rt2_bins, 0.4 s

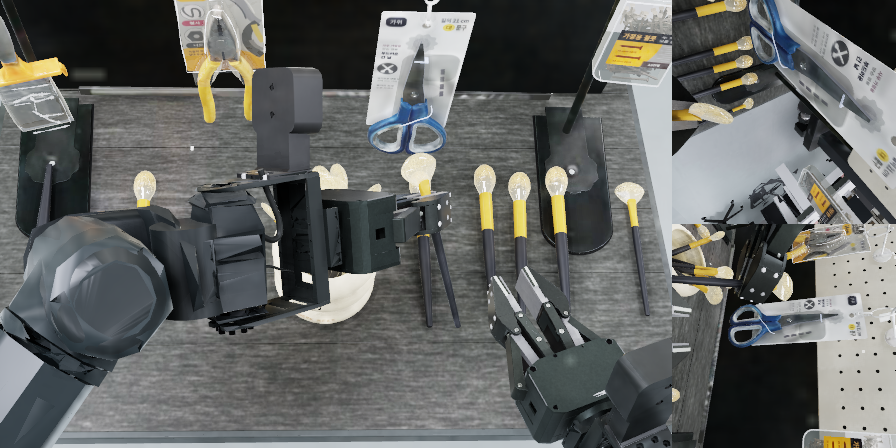R 459 -132 185, 90 40 -16, 39 -92 -7, 20. L 516 -56 222, 48 -73 -48, -39 -67 63, 7. Camera 153 29 875, 47 -1 -88, 3 -100 3

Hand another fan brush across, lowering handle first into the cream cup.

0 159 57 92 104 184 87 208 136 164 141 165 78 153 255
